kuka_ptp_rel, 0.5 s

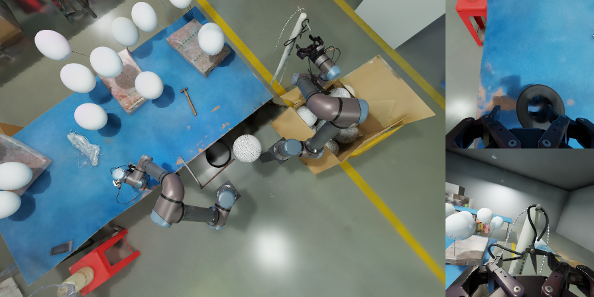R joints -133 -110 -112 31 125 160, 499 -728 461, 98 -14 -16, -10 -96 25, 87. L joints 118 -50 86 -135 -76 125, 548 801 118, 2 28 -96, 100 -9 0, 88. Camera 134 157 1486, 12 -5 -99, -61 -79 -4

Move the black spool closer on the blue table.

R: PTP_REL {A1 -0.27, A2 0.30, A3 -0.57, A4 0.23, A5 0.27, A6 -0.06}
R: GRIP(87.6)
L: GRIP(87.1)
